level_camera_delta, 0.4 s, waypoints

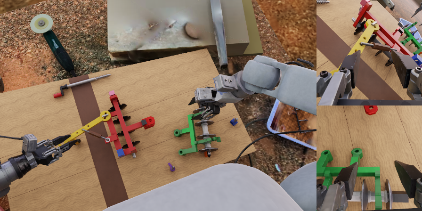R 117 969 305, -54 84 -9, -14 1 99, 54. L -289 955 204, 74 38 56, 67 -55 -51, 43. Camera 1213, 0 95 32, 100 0 0

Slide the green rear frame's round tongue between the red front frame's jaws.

R541511507503505488502 L487490510517535549512
